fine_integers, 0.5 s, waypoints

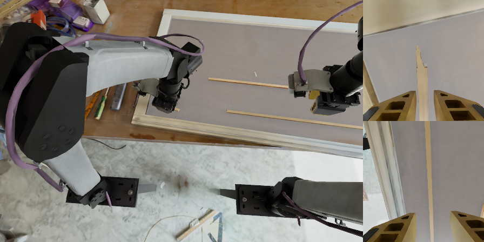R 251 -330 127, -1 1 -100, 100 -10 -1, 32. L 284 81 18, 5 19 -98, 96 -28 -1, 16. Camera 27 -8 545, 35 6 -93, 5 -100 -4
25071,-33018,12678,-23194,-21013,47,3178,28417,8108,1768,-24093,-17971,-2392,1647

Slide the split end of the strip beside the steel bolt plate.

25073,-33015,12685,-23200,-21022,41,3172,28295,8126,7697,-24010,-18056,-2384,1613
